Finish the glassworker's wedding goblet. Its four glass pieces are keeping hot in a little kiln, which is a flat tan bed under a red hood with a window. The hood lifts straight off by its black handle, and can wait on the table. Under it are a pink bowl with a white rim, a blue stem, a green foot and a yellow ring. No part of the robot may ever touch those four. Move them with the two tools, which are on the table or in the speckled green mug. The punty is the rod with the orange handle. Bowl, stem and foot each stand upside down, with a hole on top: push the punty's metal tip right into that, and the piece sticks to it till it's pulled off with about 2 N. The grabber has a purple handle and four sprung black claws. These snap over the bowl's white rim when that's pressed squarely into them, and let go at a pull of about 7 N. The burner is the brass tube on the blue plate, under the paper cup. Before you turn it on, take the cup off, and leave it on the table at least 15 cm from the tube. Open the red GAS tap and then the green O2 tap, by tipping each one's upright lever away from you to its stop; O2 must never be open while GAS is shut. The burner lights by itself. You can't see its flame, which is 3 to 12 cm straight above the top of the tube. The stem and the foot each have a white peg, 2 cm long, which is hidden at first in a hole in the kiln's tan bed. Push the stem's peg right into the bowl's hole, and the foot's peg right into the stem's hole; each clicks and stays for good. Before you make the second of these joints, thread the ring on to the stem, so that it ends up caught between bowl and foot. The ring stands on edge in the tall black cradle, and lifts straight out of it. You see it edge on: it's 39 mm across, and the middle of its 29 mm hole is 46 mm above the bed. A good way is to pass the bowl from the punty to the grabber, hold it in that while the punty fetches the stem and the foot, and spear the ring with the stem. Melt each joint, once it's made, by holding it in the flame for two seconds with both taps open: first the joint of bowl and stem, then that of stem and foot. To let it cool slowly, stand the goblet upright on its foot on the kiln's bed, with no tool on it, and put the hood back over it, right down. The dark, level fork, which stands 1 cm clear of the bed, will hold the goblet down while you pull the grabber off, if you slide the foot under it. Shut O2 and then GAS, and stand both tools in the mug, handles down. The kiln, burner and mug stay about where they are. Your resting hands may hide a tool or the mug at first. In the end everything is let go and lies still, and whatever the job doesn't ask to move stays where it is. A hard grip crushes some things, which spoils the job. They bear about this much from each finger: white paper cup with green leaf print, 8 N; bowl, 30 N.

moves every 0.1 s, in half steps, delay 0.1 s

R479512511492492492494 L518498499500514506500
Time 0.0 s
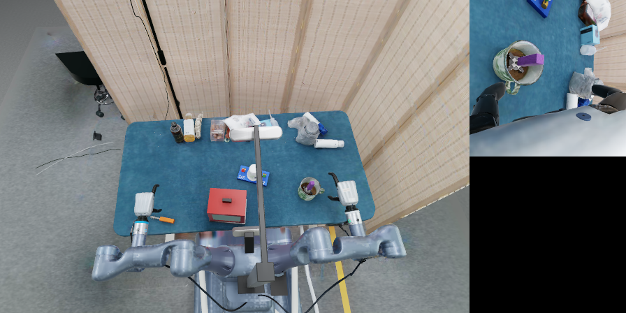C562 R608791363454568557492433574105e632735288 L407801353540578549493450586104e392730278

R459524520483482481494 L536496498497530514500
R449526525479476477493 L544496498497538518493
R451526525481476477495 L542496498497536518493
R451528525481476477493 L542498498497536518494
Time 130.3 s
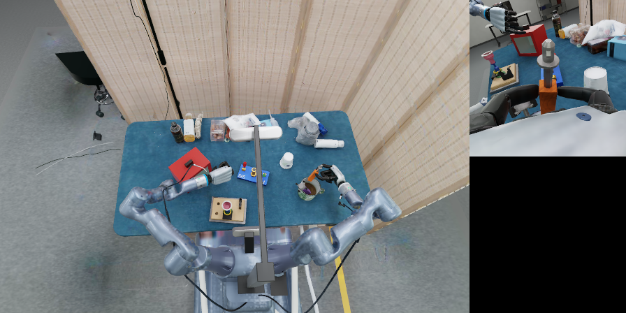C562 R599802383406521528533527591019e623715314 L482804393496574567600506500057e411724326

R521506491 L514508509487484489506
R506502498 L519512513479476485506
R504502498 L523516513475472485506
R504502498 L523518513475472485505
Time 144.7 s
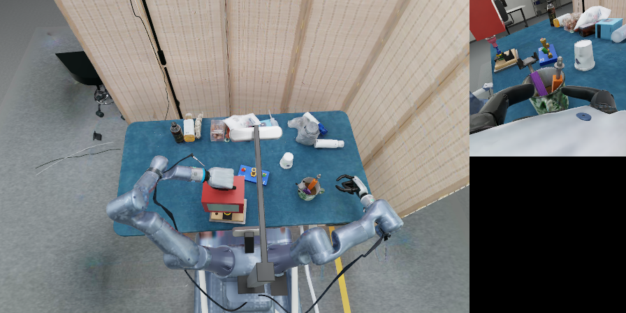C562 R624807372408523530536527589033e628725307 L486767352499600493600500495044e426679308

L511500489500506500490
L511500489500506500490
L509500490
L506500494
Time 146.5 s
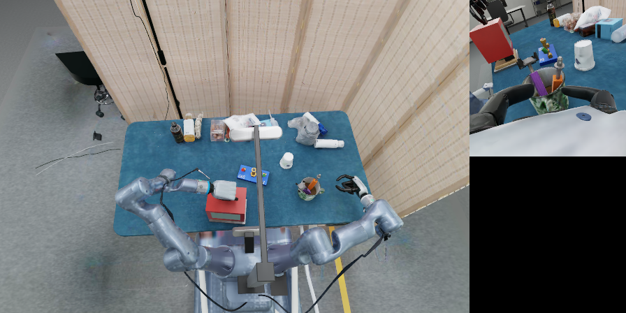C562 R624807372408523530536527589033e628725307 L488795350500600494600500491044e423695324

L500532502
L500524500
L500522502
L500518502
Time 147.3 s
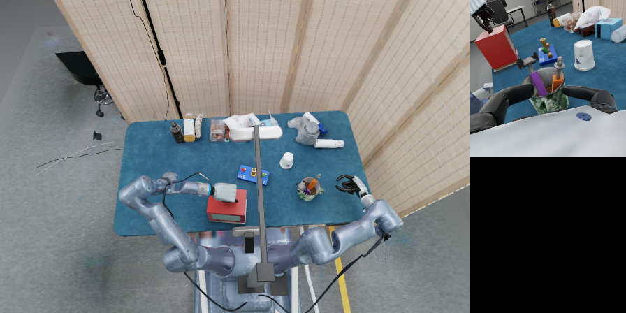C562 R624807372408523530536527589033e628725307 L488804350500600494600500491044e422702327

L500514500
L500514500
L500506502
L498504500
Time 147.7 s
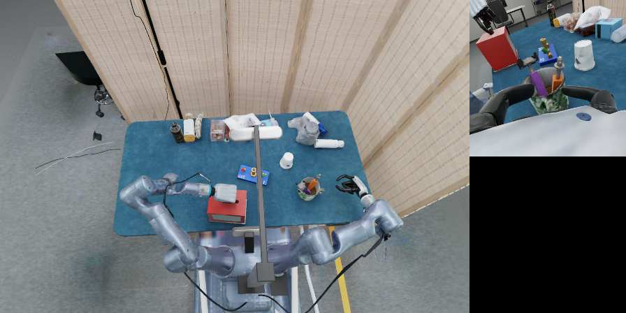C562 R624807372408523530536527589033e628725307 L488805351500600494600499491044e422703328

L496504500
L496504500
L498504500
L498504500
L498504500
L498504500
L498504500
L496504500
L496504500
L498504500
L498502500
L496502500500500502535
L496504500500500502536
L498504500500500502522
L502498498500502500506
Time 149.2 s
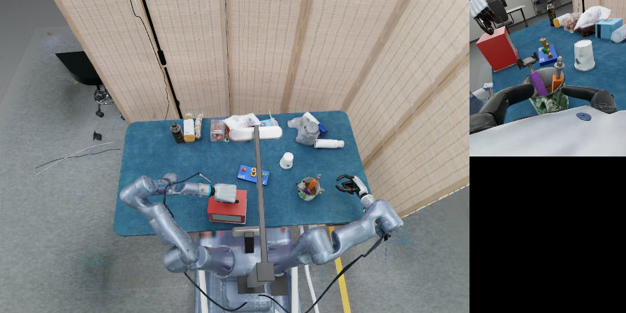C562 R624807372408523530536527589034e628725307 L488806351500600493600500492064e422704328

hold
hold
hold
L496456502
L490414501
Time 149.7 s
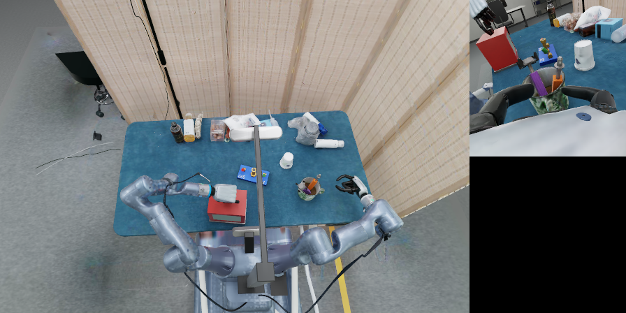C562 R624807372408523530536527589034e628725307 L487803350499600492600500492065e422701327

L466428500
L442466499
L434486498
L460490498
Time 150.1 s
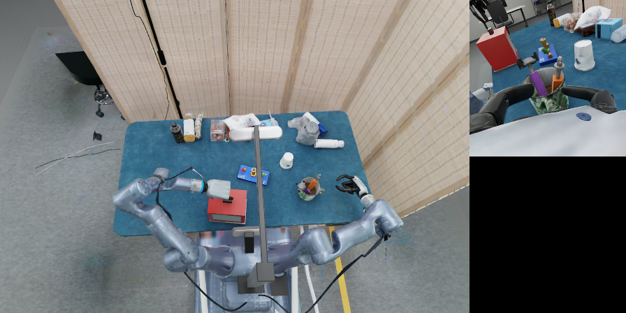C562 R624807372408523530536527589034e628725307 L480793351499600494600500491065e421694321

L468494496
L466496496
L464498498
L472496496
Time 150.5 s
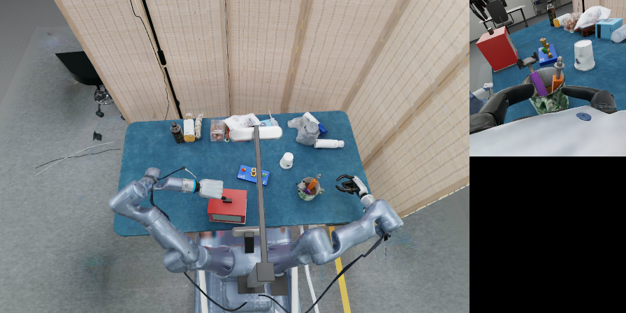C562 R624807372408523530536527589034e628725307 L472792350499600494600500491065e419693319

L478496497
L482498499
L484498499
L484498497
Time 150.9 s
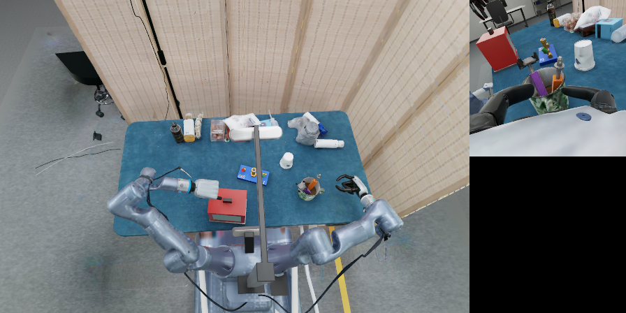C562 R624807372408523530536527589034e628725307 L468791350499600494600500491065e418693318

L484498497
L486500499
L492500500
L496500498
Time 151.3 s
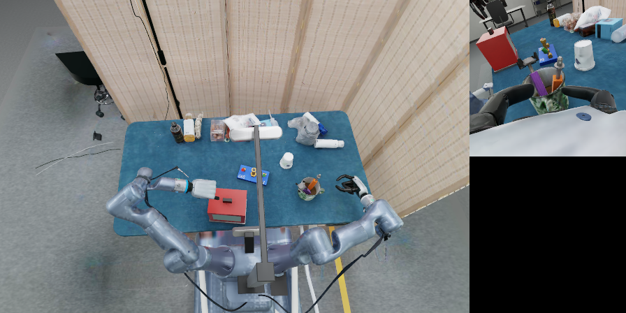C562 R624807372408523530536527589034e628725307 L466791350499600494600500491065e417693318

hold
hold
hold
hold
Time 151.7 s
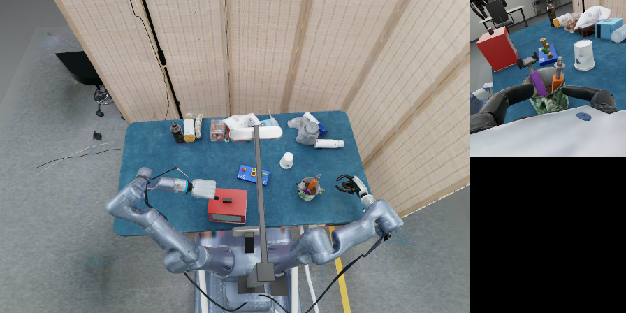C562 R624807372408523530536527589034e628725307 L465791350500600494600500491065e417693318

hold
hold
hold
hold
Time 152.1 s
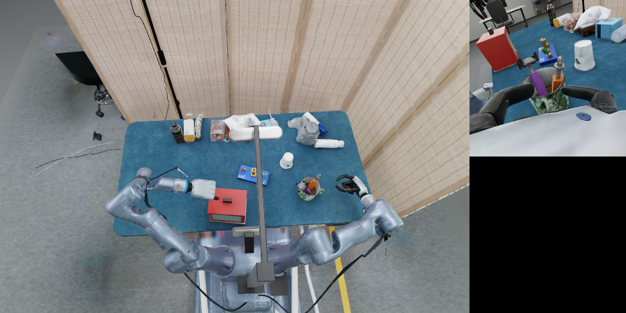C562 R624807372408523530536527589034e628725307 L465791350500600494600500491065e417693318

hold
hold
hold
hold
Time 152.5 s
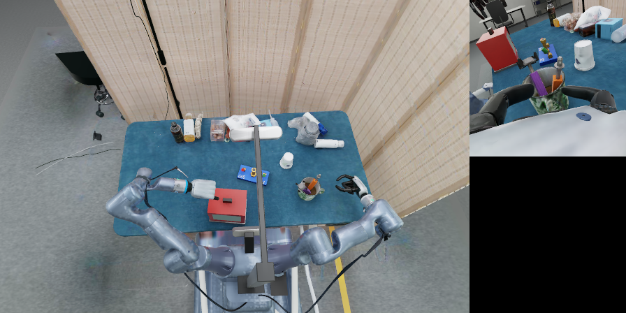C562 R624807372408523530536527589034e628725307 L465791350500600494600500491065e417693318

done
